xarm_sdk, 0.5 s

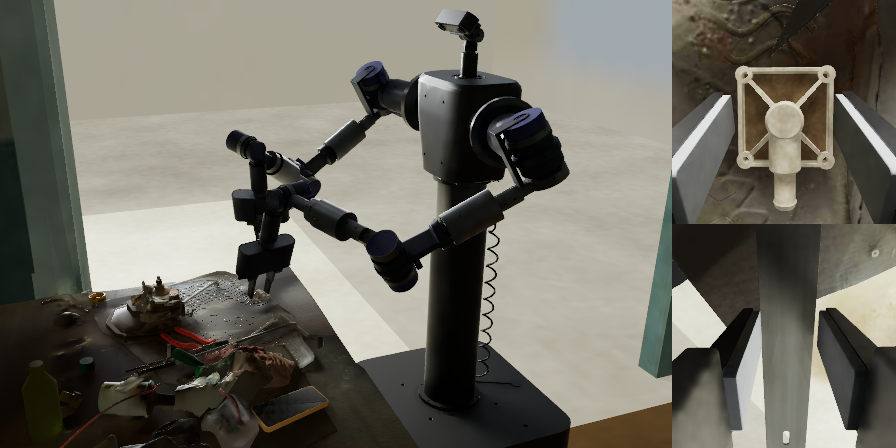R 477 -214 118, -10 -26 -96, 91 -41 1, 25. L 542 -26 50, 9 -33 -94, -96 -28 1, 43. Camera 929 1680 879, -32 -88 -34, -94 34 0
right.set_servo_cartesian([477.0, -214.3, 117.9, 179.2, 16.1, 65.7])
right.set_gripper_position(239)
left.set_servo_cartesian([541.8, -25.8, 49.9, 179.6, -20.0, -73.4])
left.set_gripper_position(408)

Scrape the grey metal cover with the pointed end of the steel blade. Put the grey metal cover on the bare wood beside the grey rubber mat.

right.set_servo_cartesian([478.3, -215.1, 131.5, 179.9, 18.4, 70.5])
right.set_gripper_position(0)
left.set_servo_cartesian([532.1, -21.0, 57.8, 179.7, -20.0, -79.2])
left.set_gripper_position(0)
